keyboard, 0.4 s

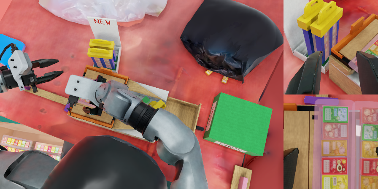R -148 658 159, -52 84 17, 29 -1 96, 68. L -233 608 230, 85 34 39, 42 -1 -91, 30. Camera 788, 0 97 25, 100 0 0

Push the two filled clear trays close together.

R> d16 w9 k1 l2 z14 L> x1
